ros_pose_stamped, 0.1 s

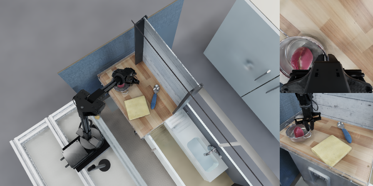R 307 103 36, 0 0 -100, 65 -76 0, 6. Camera 125 -196 1110, 17 21 -96, 77 -64 0
pose: {position: {x: 0.3073, y: 0.1031, z: 0.0361}, orientation: {x: 0.938, y: 0.347, z: -0.001, w: 0.001}}
gripper: {position: 0.0064}

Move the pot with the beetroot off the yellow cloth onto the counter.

pose: {position: {x: 0.3060, y: 0.1085, z: 0.0334}, orientation: {x: 0.937, y: 0.349, z: 0.000, w: -0.002}}
gripper: {position: 0.0000}
